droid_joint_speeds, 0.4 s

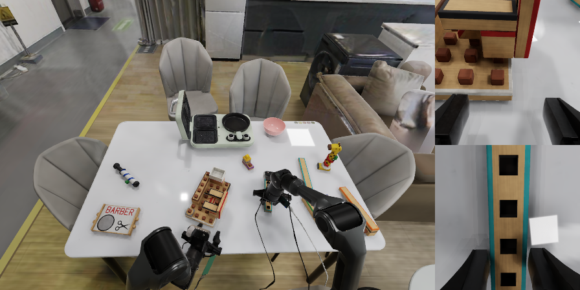R joints 15 114 -77 -2 50 28, 381 -181 27, 10 0 -100, -18 -98 -2, 31. L joints -60 110 -14 -32 -65 -2, 259 85 29, 81 -37 -45, -41 -91 1, 59. Camera -74 79 875, 69 -4 -73, -3 -100 2

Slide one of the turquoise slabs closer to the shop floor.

[0.05, 0.00, 0.01, 0.00, -0.01, 0.11, 0.79, 0.00, 0.00, 0.00, 0.00, 0.00, 0.00, 0.29]
